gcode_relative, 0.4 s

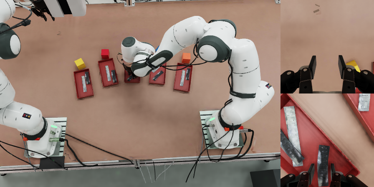R 346 1 14, -1 -1 -100, -73 -69 1, 37. L 634 482 250, 0 0 -100, -2 -100 0, 45. Camera -308 -25 1214, 40 -2 -92, -5 -100 0

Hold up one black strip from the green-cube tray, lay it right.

T1 G91 G1 X-0.2 Y0.0 Z0.2 A0.0 B0.0 C0.0 S33.9
T2 G91 G1 X0.0 Y0.0 Z0.0 A0.0 B0.0 C0.0 S45.0
